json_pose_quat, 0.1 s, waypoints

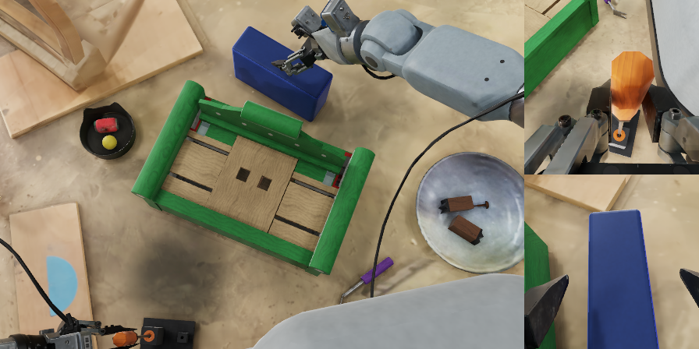R 654 -102 200, 47 47 -74, 71 -71 0, 92. L 133 273 283, 0 -76 -65, -100 1 -1, 22. Camera 109 56 1221, 26 -5 -96, -20 -98 0
{"right": {"position": [0.654, -0.102, 0.200], "rotation": [0.139, -0.863, -0.356, -0.330], "gripper": 0.092}, "left": {"position": [0.133, 0.273, 0.283], "rotation": [0.295, 0.639, -0.646, 0.297], "gripper": 0.022}}

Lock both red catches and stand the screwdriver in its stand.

{"right": {"position": [0.654, -0.101, 0.201], "rotation": [0.140, -0.864, -0.357, -0.327]}, "left": {"position": [0.133, 0.274, 0.273], "gripper": 0.008}}
